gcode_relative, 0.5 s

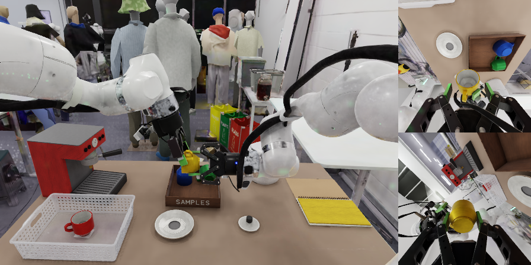R 484 2 194, 0 100 0, -60 0 -80, 67. L 485 17 213, 0 -35 -94, 100 -1 0, 82. Camera -240 -25 624, 92 0 -40, 1 -100 1

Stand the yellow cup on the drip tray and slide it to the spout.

T1 G91 G1 X0.0 Y0.0 Z0.0 A0.0 B0.0 C0.0 S26.3
T2 G91 G1 X0.0 Y-6.3 Z-15.2
